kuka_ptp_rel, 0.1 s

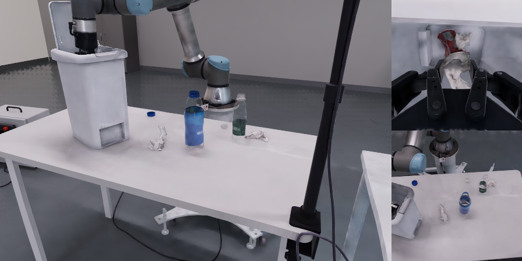R joints 108 -116 -72 -79 87 8, 696 69 235, 6 -4 -100, 17 -98 5, 42. Camera 1030 1127 484, -56 -72 -40, -79 61 0

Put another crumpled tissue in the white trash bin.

PTP_REL {A1 -0.15, A2 -0.22, A3 -2.04, A4 2.34, A5 -0.10, A6 -0.15}
GRIP(26.3)
